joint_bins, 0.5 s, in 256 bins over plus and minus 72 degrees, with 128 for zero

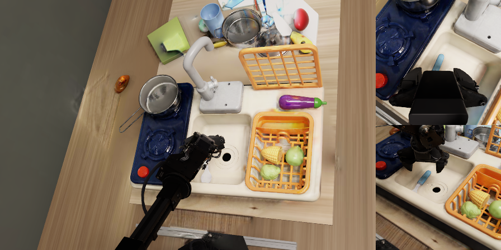R joints -3 -16 53 34 35 -60, 236 39 12, 39 30 -87, 53 -84 -5, 55. Camera 4 -250 700, 35 41 -84, 17 -91 -37

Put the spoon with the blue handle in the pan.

125 131 136 153 118 99 255
